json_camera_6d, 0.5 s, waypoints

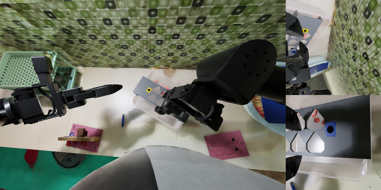R 83 34 500, -19 8 98, -54 82 -18, 50. L -90 -31 392, 89 -26 37, 41 13 -90, 41. Camera 607, -6 -26 -96
{"right": {"position": [0.083, 0.034, 0.500], "rotation": [0.818, 0.564, 0.115, -0.542, 0.822, -0.177], "gripper": 0.050}, "left": {"position": [-0.090, -0.031, 0.392], "rotation": [-0.189, -0.957, -0.219, 0.407, 0.127, -0.905], "gripper": 0.041}}

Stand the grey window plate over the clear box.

{"right": {"position": [0.083, 0.037, 0.506], "rotation": [0.816, 0.567, 0.112, -0.544, 0.819, -0.183], "gripper": 0.008}, "left": {"position": [-0.090, -0.031, 0.392], "rotation": [-0.189, -0.957, -0.219, 0.408, 0.126, -0.904], "gripper": 0.042}}
